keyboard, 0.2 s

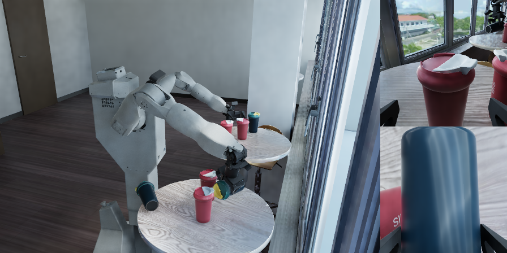R 167 758 1300, -9 93 36, 59 34 -73, 74. L 342 758 2236, 25 -3 -97, -97 1 -25, 89. Base. Head 0 32. Camera 871, 0 34 94, 100 0 0

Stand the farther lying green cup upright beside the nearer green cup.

R> d4 r29 w5 k1 q11 l2 x16 B 0 0 0.1
